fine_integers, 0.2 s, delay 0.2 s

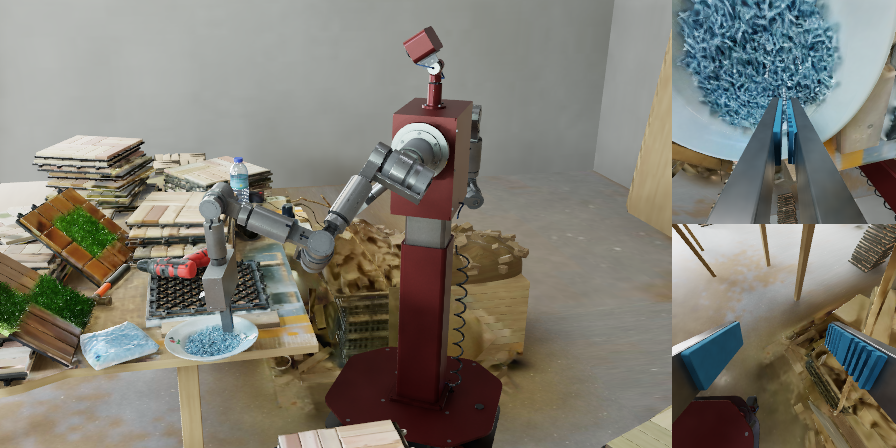R 392 -378 -54, 72 -1 -70, -2 -100 -2, 74. L 310 670 56, -4 -9 -100, 26 -96 7, 4. Base. Camera -431 2032 868, 31 -89 -34, -94 -33 0
39159,-37815,-5375,-28893,452,-12219,7400,31026,66952,5635,30352,3968,-741,365,0,0,0

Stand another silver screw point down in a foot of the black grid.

39166,-37814,-5390,-28891,452,-12229,7400,33007,59091,8176,26659,9579,-1105,0,0,0,-1
